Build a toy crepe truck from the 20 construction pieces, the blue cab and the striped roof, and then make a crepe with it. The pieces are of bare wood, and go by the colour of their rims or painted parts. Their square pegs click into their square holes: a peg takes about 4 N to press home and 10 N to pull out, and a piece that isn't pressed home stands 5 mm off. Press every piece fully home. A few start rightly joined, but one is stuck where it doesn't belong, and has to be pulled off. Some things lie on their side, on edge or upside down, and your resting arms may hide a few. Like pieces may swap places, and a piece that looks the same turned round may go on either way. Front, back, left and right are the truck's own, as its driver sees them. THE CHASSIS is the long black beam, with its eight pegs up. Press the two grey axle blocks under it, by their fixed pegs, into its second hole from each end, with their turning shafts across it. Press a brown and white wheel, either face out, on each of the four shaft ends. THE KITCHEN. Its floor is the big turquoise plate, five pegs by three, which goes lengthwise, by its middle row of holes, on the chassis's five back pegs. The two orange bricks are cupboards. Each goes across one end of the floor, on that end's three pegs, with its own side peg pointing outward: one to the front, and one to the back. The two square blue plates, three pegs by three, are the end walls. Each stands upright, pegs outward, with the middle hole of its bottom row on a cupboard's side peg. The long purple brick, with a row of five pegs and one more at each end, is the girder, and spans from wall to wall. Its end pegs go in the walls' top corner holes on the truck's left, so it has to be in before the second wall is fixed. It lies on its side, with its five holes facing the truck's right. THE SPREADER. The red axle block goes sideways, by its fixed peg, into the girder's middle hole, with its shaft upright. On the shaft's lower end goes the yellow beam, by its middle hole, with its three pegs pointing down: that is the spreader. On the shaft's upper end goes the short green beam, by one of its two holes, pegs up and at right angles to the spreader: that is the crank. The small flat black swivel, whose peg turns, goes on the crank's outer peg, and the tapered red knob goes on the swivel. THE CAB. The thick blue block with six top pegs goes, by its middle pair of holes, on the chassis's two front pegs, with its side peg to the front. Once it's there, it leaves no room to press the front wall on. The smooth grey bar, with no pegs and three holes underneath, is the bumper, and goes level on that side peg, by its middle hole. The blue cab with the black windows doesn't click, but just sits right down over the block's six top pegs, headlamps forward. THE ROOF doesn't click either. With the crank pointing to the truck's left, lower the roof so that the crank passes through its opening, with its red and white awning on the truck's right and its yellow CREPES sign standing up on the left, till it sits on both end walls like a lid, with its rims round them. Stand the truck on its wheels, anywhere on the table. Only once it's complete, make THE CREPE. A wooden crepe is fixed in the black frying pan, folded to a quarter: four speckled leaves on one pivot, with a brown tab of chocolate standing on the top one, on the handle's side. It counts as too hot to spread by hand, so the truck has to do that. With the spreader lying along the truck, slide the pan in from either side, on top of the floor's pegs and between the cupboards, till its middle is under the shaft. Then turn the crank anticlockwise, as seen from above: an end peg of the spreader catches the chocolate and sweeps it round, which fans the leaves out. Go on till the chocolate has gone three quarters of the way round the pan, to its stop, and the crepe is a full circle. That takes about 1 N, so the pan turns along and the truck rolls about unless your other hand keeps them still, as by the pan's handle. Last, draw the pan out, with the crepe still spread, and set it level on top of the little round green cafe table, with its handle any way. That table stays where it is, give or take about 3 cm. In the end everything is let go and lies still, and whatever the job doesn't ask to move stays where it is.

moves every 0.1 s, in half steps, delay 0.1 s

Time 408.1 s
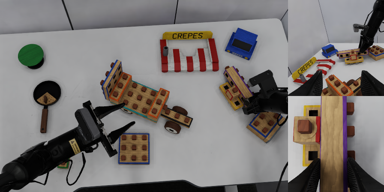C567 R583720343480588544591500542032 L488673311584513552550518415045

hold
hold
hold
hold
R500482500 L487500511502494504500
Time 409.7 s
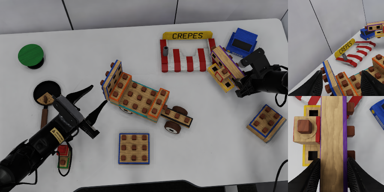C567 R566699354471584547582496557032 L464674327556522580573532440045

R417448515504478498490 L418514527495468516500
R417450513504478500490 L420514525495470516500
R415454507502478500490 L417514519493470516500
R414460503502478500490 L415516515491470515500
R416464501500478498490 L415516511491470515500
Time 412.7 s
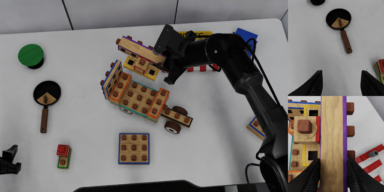C567 R508673352452581534546490588032 L412685296512574567597504478045

R498480502506500500490 L557460491517522481500
R498480502506500502490 L534482500509512489500
R498486500 L507506510498502494500
R498490500 L478532529488488501500
R498496500 L459548542484478505500
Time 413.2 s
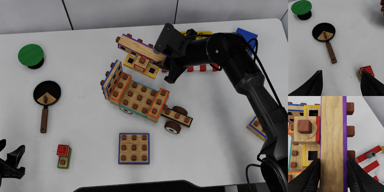C567 R508671352451580536545488588032 L415684298516571569597501476045

R498498502 L466538532486482505500
L467532544491484509500
L472532556495484514500
L475526553497486514500
L484518563505488514500
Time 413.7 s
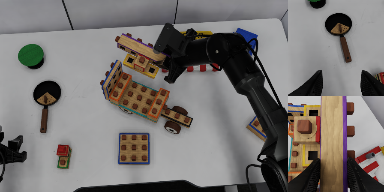C567 R508671352451579536546488588032 L409692306504576565599506488045

L497516576509492515500
L502510570511494513500
L516502571515498509500
L530498574519502509500
L537496576522504507500
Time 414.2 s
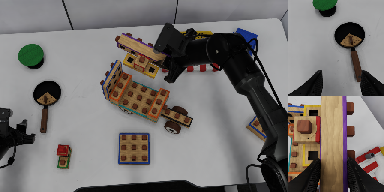C567 R508671352451579536546488588032 L412695319496570571599515491045

L550492571524504503500
L560490568524508499500
L566488564526510496500
L547490545518508497500
L556488539518512497500
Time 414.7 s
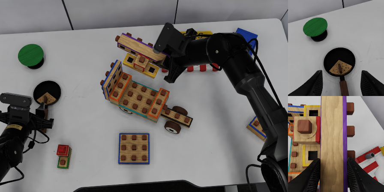C567 R508671352451579536546488588032 L423694331500558582598516489045

L566488538518514495500
L580488541521516491500
L558490532516512495500
L563488524516514493500
L573488523517516491500
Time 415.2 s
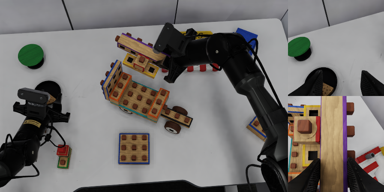C567 R508671352451579536546488588032 L434692335508549587598513483045

L589486523519520487500
L563490518514514493500
L565488512513516491500
L576488509513518489500
L588488507515520485500
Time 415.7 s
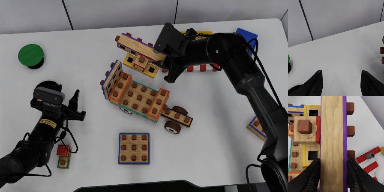C567 R508671352451579536546488588032 L450691338523539589596507473045

L566490506513516489500
L558490502511514491500
L554492499509514491500
L554492499509514491500
L548494499506512492500
